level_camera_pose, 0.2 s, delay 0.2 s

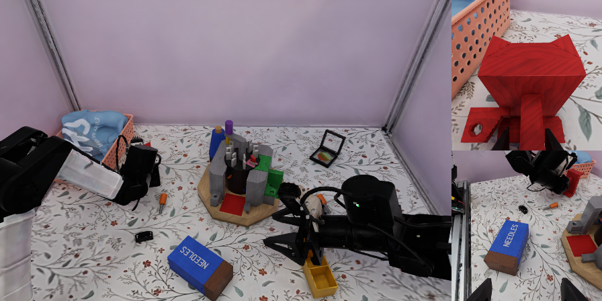R 92 494 340, -86 39 33, 36 1 93, 61. L -255 638 651, -18 51 84, 98 1 20, 33. Camera 679, 0 65 76, 100 0 0
R523623335414539533536501593061 L436659413482551584598501520033

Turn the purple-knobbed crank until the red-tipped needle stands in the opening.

R523623335414539533536501593062 L450639397512553584599499487034
